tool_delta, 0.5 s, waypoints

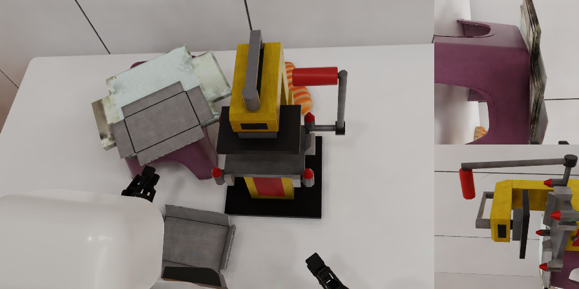R 2 659 164, -55 -5 84, 2 100 7, 35. L -281 718 361, 39 2 92, 4 -100 1, 22. Camera 859, -18 85 49, 98 21 0

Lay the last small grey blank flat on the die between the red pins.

R500500500500500500499 L501503541497504497501
